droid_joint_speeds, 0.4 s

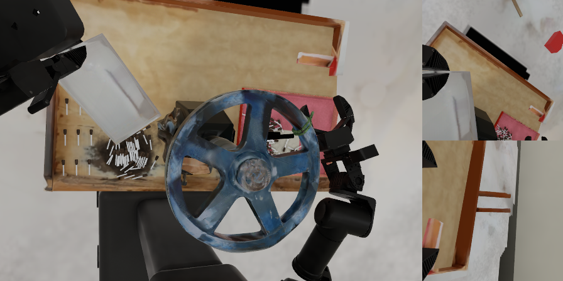R joints 16 -10 -22 -128 -8 36 34, 474 -324 115, 92 27 -27, 28 -96 -1, 94. L joints -145 52 -118 -89 68 60 -61, 513 246 425, 26 -46 -85, -87 -49 0, 3. Camera 460 204 905, -12 -29 -95, 3 -96 29

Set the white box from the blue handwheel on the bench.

[0.00, 0.00, 0.00, 0.00, 0.00, 0.00, 0.00, 0.00, 0.27, -0.01, 0.05, -0.04, 0.16, -0.09, 0.37, 0.99]
